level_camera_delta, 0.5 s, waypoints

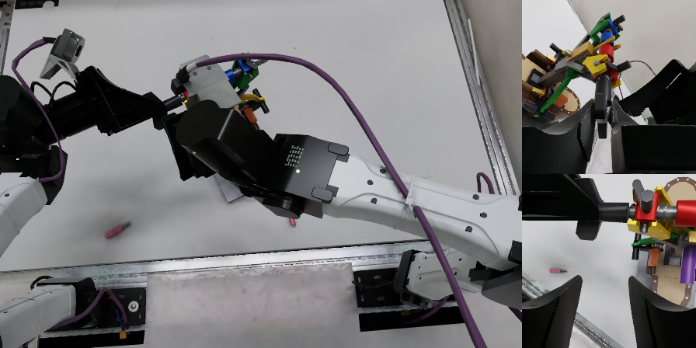R -117 558 253, -59 50 63, 79 23 56, 50. L -173 547 311, 89 0 45, 24 -83 -49, 18. Camera 804, -1 94 33, 100 1 0

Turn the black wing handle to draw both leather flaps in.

R500500500500500500501 L502491500579499539482
